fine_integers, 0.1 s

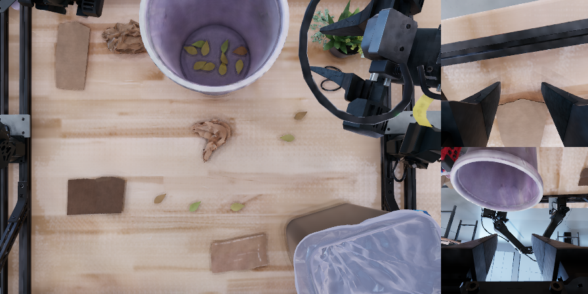R 113 -157 426, 26 70 -66, -96 25 -12, 43. L 323 313 23, -8 1 -100, -16 -99 0, 49. Camera -12 -25 856, 2 -1 -100, -1 -100 1
11306,-15749,42604,-14904,18246,5376,4324,32307,31260,2252,-31236,2464,1257,4856

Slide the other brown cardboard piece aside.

11299,-15747,42604,-14911,18252,5365,4350,32069,31319,1886,-31259,2415,1226,4966
